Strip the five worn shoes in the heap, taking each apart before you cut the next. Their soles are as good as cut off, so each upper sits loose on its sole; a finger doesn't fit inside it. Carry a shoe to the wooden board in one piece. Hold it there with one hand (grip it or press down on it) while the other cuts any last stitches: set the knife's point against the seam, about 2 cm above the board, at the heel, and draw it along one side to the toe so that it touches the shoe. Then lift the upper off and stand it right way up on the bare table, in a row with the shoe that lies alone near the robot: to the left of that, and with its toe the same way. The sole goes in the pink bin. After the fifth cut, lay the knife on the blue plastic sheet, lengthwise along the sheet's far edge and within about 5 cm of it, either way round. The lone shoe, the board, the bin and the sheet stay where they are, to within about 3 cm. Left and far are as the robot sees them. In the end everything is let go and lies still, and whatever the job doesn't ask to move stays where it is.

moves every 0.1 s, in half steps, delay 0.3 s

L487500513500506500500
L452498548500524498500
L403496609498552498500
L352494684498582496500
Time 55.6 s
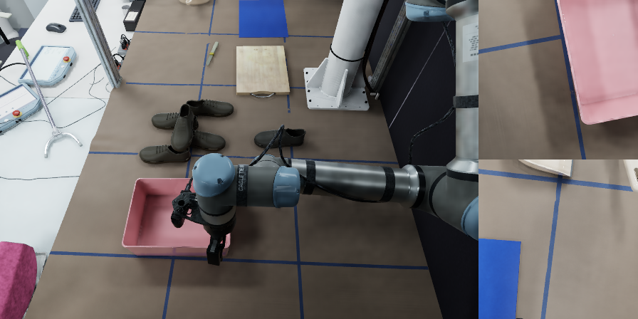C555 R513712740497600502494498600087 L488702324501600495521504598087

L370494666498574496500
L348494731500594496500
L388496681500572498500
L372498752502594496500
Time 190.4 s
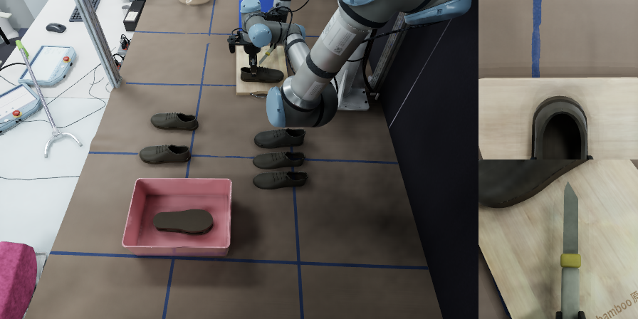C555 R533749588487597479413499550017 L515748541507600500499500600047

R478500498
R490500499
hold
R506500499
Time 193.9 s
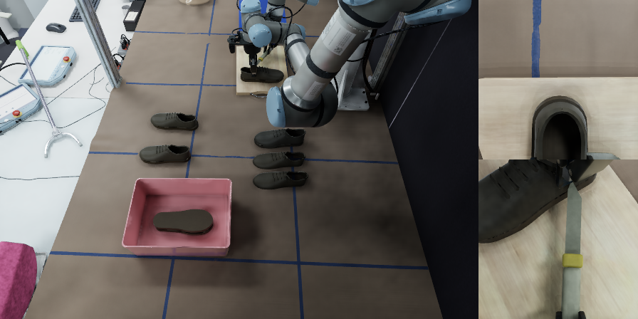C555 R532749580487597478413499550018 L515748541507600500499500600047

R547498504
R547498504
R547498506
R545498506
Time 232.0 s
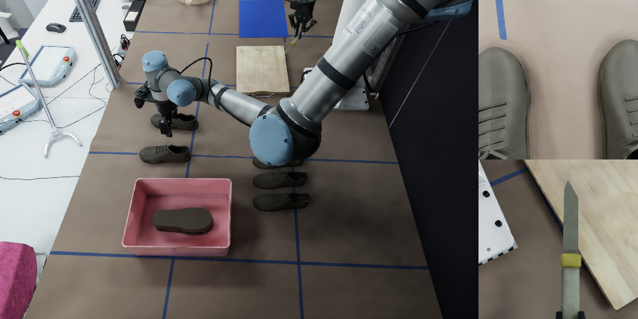C555 R567737592487597478413500550017 L436741458500600499515501599087

L506502540
L504500522
L501498514
L501498508
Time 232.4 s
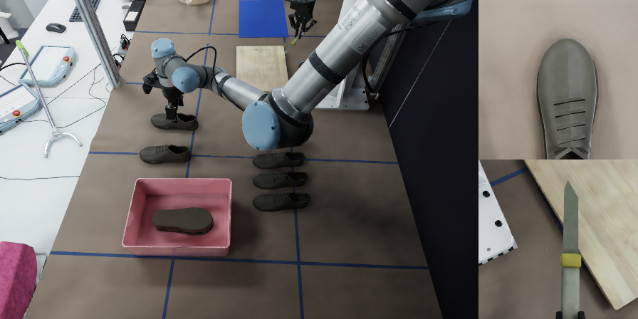C555 R567737592487597478413500550017 L438743472500600500517500599087

L500498504
hold
hold
hold
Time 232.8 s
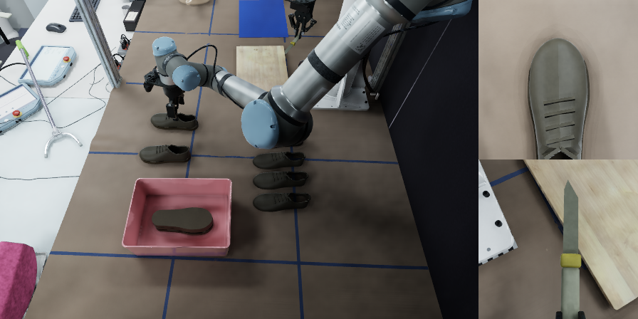C555 R567737592487597478413500550017 L438743474500600500517500599087

hold
L498512496
L498524496
L496536496
L496542496
L496544498
L498546500
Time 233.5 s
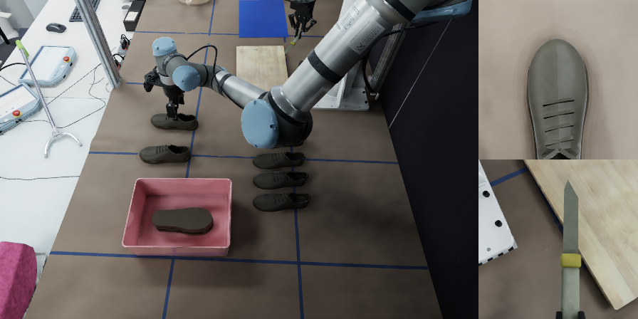C555 R567737592487597478413500550017 L438744474500600500517500599087

L498548500
L500550500
L500550500
L500550500
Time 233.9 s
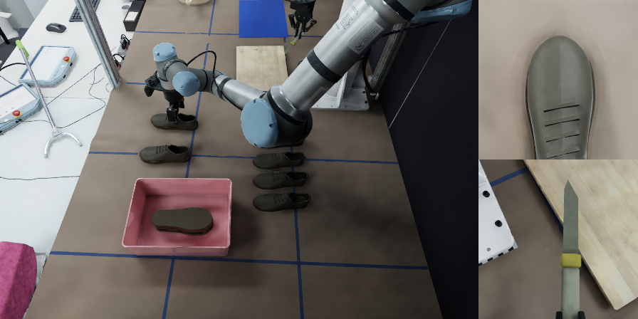C555 R567737592487597478413500550017 L437750474500600500517500599087

L500540500
L500534502
L500528502
L500522502
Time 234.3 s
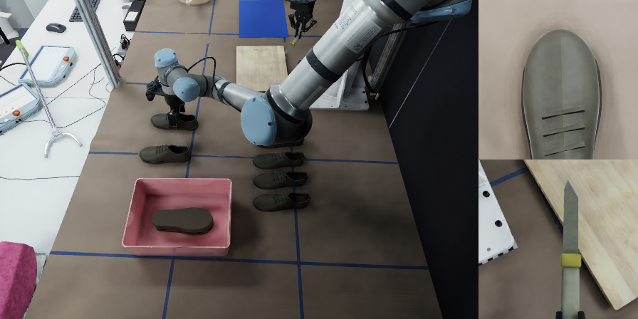C555 R567737592487597478413500550017 L437755474500600500517500599087

L500518500
L500514500
L500510500
L500506500500500500460
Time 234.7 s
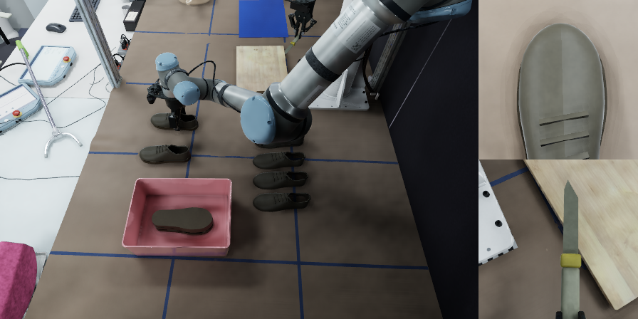C555 R567737592487597478413500550017 L437758474500600500517500599087

L500504502500500500460
L500502502500500500460
hold
L500500500500500500460
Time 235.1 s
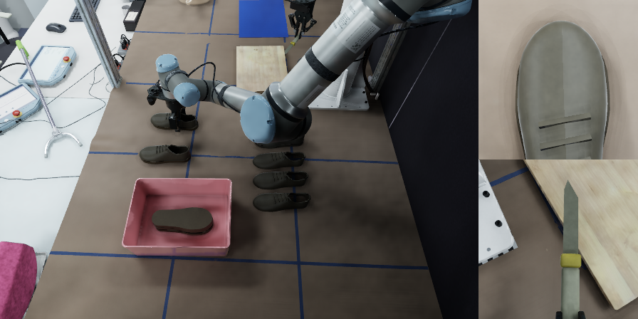C555 R567737592487597478413500550017 L437759474500600500517500599087

L502498498500500500460
L507480493500500500460
L505470491500500500460
L505458493
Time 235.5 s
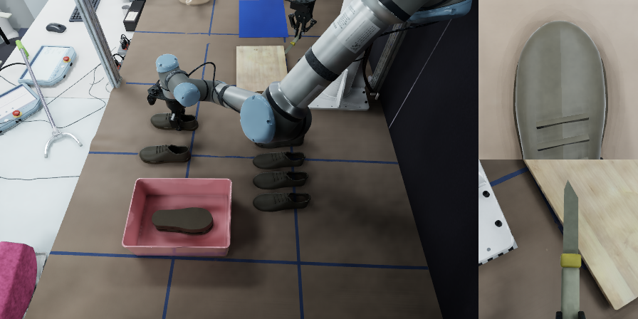C555 R567737592487597478413500550017 L437759474500600500517500599064

L501450494
L497446492
L497446494
L497460494
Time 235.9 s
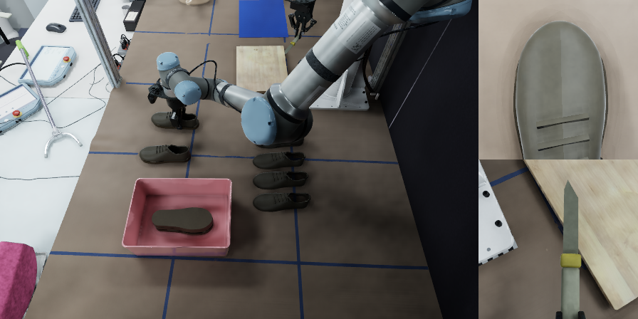C555 R567737592487597478413500550017 L438756474500600500517500599063

L497472494
L497482494
L497490494
L497492494
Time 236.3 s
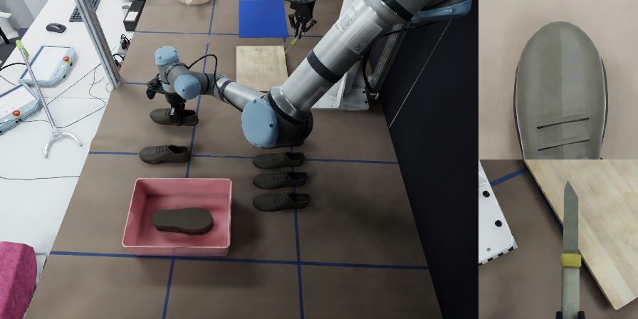C555 R567737592487597478413500550017 L438751474500600500517500599063

L497494494
L500496496
hold
hold
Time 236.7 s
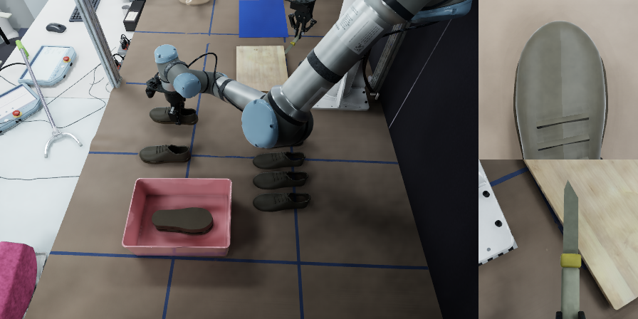C555 R567737592487597478413500550017 L438750473500600500517500599063

hold
hold
hold
L511500515
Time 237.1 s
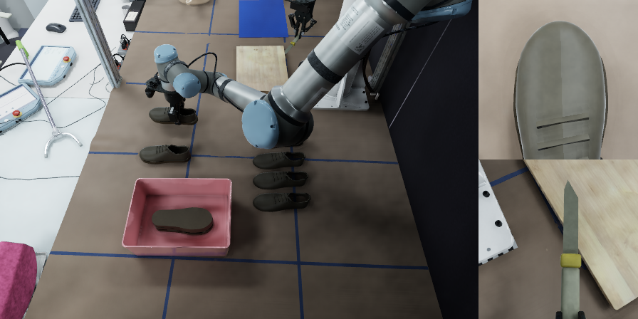C555 R567737592487597478413500550017 L438749473500600500517500599063

L542494546500498498490
L588482590498496498490
L643466634498492498490
L691448660498490500490
L662456630500492500490
L682444628500490500490
L685436618500490500490
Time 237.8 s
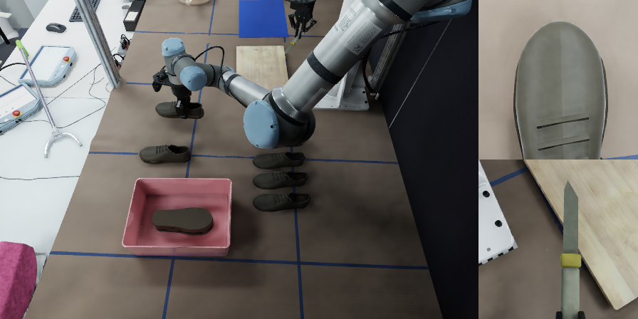C555 R567737592487597478413500550017 L449746484500600500515500599063

L684434606500490500490
L656440584502492500490
L611458554
L569474532
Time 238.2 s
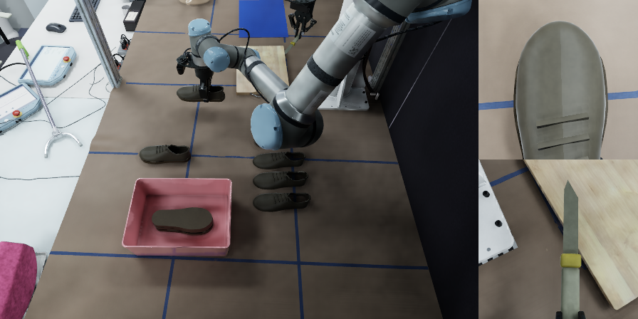C555 R567737592487597478413500550017 L471739500500600500511500599063

L538488517
L519494508
L510498503
L506500501
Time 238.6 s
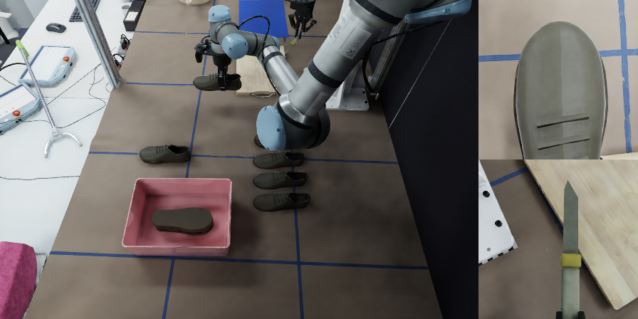C555 R567737592487597478413500550017 L484734506500600500508500600063

hold
hold
hold
hold
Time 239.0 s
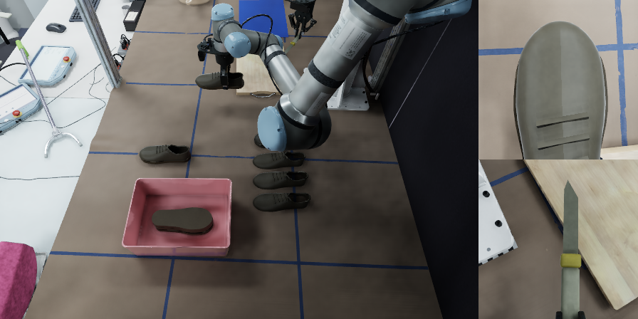C555 R567737592487597478413500550017 L485734507500600501508499600063

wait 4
L520514522498498500490
L583546575498494500490
L670582643498490500490
L663576634498492500490
L724590671500488500490
L676564631500490500490
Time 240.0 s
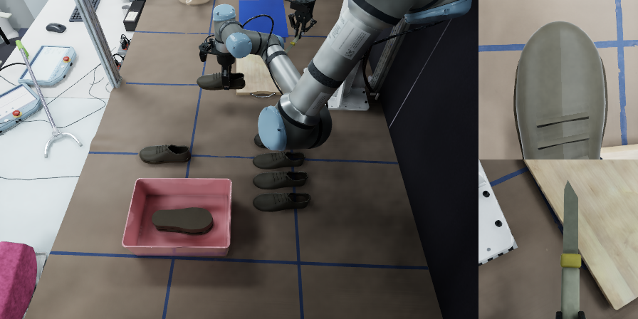C555 R567737592487597478413500550017 L490737511500600500507500600063

L710566642502490500490
L690552623502490500490
L647536593502492500490
L600522561
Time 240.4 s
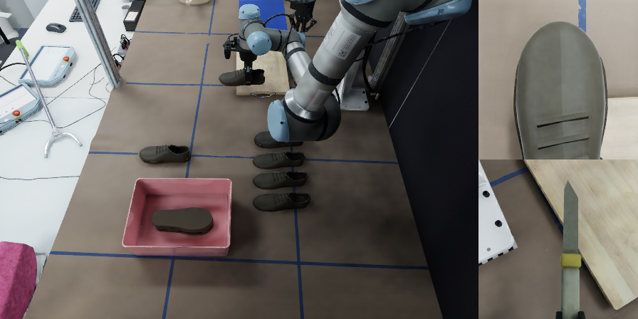C555 R567737592487597478413500550017 L513747529500600499503501600063

L557510535
L530504519
L515500511
L509498507
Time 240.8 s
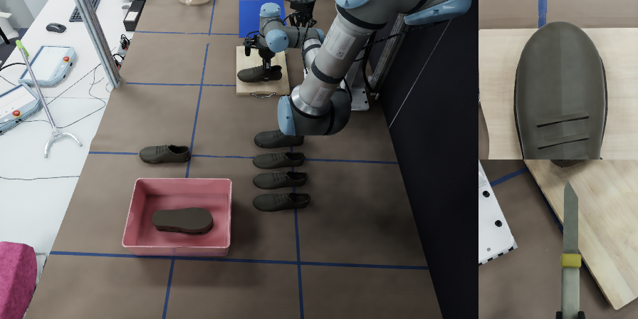C555 R567737592487597478413500550017 L530752539500600500500500600063

L505498506
hold
hold
hold
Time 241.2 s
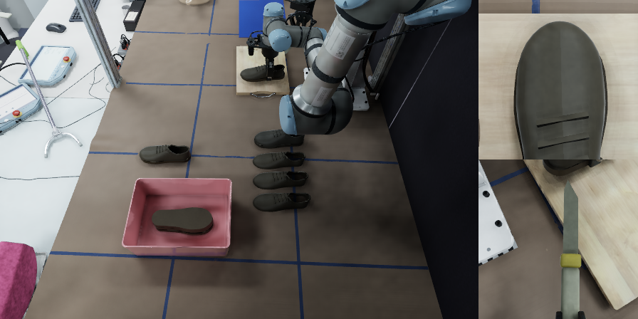C555 R567737592487597478413500550017 L532752540500600500499500600063

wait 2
L498508498
L498516498
L498518498
L498516498
L500512498
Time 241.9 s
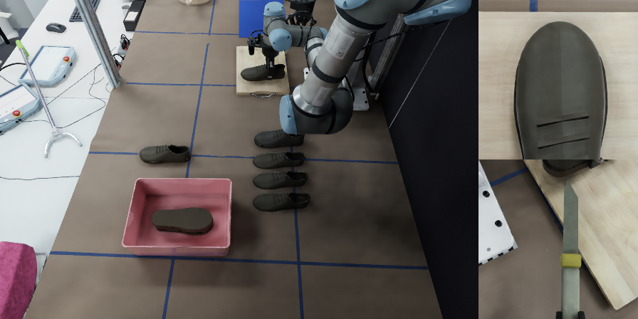C555 R567737592487597478413500550017 L532752541500600500499500600063

L500510498
L500506498500500500514
L502504498500500500512
L502498498500500500512
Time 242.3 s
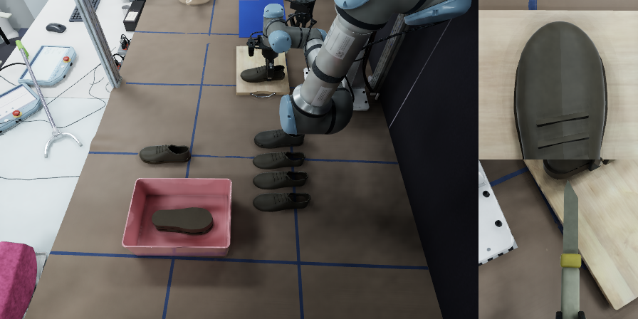C555 R567737592487597478413500550017 L531754541500600500499500600063

L502494498500500500512
L504484498501500508512
L506476497499500514500
L508470497500500520500
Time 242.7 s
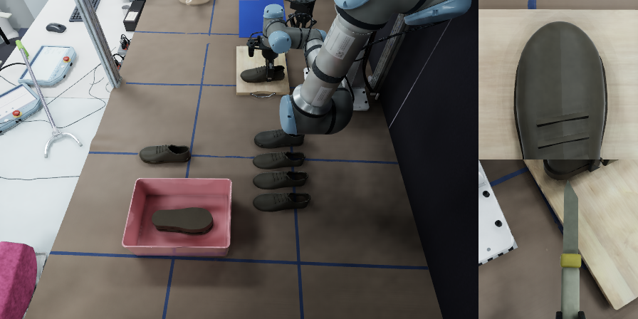C555 R567737592487597478413500550017 L532754541500600500499500600076

L508468499500500524500
L508466499500500526500
L508466499500500526500
L506474499500500520500
